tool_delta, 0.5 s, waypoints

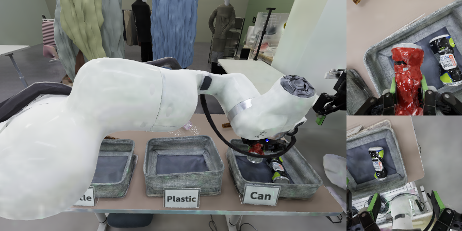R 529 304 413, 6 100 -2, 96 -7 -26, 87. L 328 440 439, 19 91 37, 90 -1 -43, 40. Camera 572, 1 56 83, 100 -3 0

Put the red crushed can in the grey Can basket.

R500500500500500500499 L464522590501501500460
